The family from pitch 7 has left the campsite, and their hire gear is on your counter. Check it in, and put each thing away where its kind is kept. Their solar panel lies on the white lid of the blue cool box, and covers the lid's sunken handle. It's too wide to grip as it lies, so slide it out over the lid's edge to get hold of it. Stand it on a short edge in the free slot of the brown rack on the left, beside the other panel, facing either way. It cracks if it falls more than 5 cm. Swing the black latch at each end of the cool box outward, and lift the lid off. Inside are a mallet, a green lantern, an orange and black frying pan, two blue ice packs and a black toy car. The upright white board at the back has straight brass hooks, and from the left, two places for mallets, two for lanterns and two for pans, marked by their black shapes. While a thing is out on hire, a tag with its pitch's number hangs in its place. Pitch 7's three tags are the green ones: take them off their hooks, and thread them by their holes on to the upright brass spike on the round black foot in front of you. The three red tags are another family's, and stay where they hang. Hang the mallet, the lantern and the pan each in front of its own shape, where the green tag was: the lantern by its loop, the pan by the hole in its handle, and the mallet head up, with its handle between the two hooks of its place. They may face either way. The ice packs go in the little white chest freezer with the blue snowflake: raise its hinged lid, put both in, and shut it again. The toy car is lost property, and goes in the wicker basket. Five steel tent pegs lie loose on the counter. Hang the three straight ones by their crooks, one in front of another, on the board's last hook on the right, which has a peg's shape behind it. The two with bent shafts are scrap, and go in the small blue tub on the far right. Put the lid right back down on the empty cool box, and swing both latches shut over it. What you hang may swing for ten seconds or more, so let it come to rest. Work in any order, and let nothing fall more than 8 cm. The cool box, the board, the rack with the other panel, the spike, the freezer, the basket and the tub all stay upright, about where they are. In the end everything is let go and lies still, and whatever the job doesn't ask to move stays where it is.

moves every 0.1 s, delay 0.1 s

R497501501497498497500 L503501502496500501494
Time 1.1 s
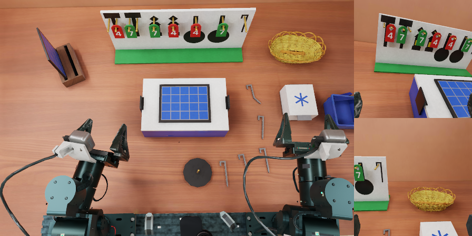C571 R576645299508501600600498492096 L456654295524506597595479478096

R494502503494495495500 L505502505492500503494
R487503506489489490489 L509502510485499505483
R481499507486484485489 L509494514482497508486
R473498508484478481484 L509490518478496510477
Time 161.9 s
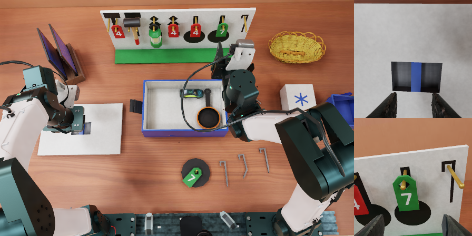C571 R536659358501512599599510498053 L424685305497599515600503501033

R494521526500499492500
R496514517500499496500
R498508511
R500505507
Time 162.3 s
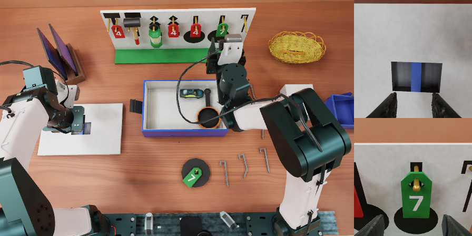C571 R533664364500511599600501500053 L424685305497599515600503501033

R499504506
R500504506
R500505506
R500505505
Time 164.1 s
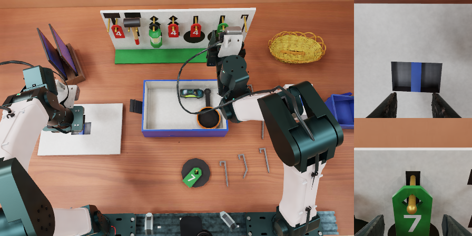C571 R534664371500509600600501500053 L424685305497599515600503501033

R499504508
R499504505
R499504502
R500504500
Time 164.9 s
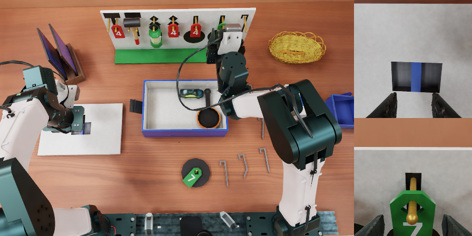C571 R534665373500510599600501500053 L424685305497599515600503501033

hold
R500501500499500500477
R500500500500500500477
R500499500500500500489
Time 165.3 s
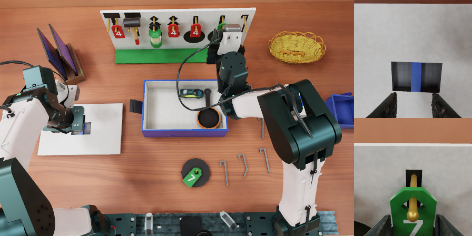C571 R533665373500511599600500500036 L424685305497599515600503501033

hold
hold
hold
R500498500500500500470
R500498500500500500470
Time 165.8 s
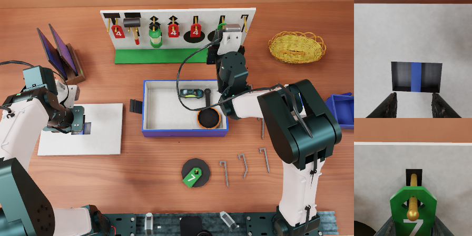C571 R533665373500511599600500500030 L424685305497599515600503501033

R500498500501501500473
R500498500501501500473
R500499500500501500473
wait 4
R500498496
R499497493500500500490
R500496490
R500495487
R500493484
R500492483
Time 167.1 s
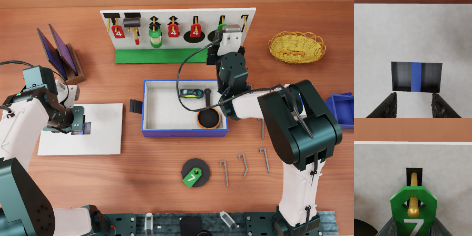C571 R533666372500512599600500500029 L424685305497599515600503501033

R501490482
R500488480
R500483469
R500477460501500501490
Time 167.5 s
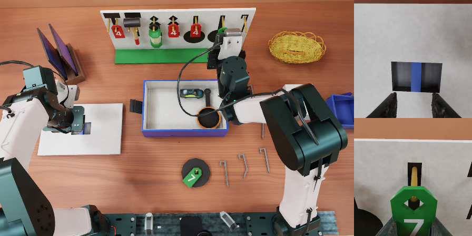C571 R534665368500513599600499500029 L424685305497599515600503501033

R495477447493497499490
R492481438485493496490
R488486430479490495490
R486488429477489496490
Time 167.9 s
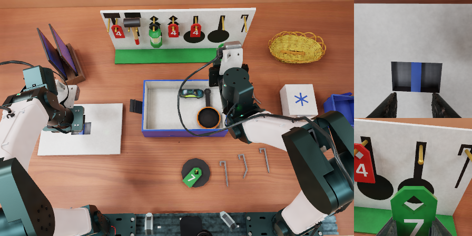C571 R533663351497530595599491506029 L424685305497599515600503501033

R482493428475487497490
R481496429474487498490
R479497430474487499490
R475491435475487500490
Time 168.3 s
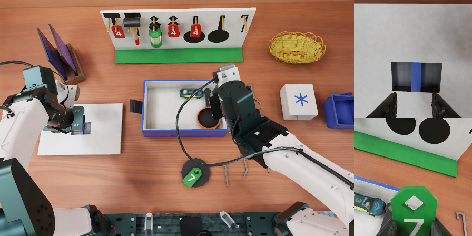C571 R531666325494565576595482523029 L424685305497599515600503501033

R473488437475488501490
R473491436473488501490
R474494434472489501490
R474497432471490501490
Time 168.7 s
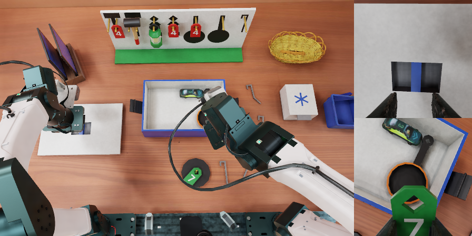C571 R526666301493588547588483544029 L424685305497599515600503501033

R474501432470490500490
R475507432468490498490
R479517442473493499490
R482524452478495500490
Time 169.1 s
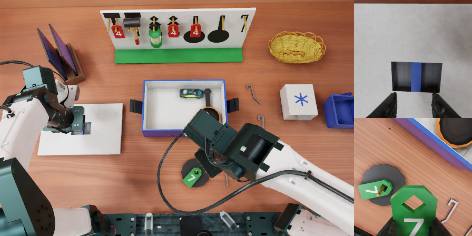C571 R521667280497599516581492559029 L424685305497599515600503501033

R489533465485498501490
R496543473489500500490
R501544480492501499490
R503539484494501498490
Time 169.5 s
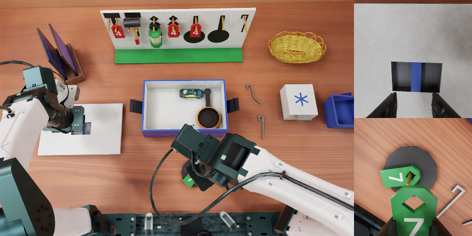C571 R517676272496600504578501562029 L424685305497599515600503501033

R504525487496501498490
R504515489496501499490
R503508491497501499490
R502507492497501500490
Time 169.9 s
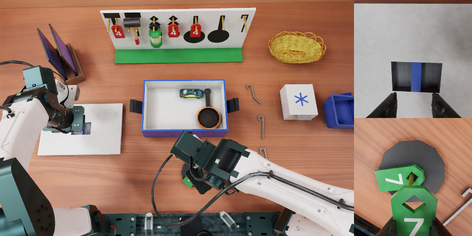C571 R517682270497600502578501562029 L424685305497599515600503501033

R503507492497501500490
R503507492497501500490
R502505493
R500503495
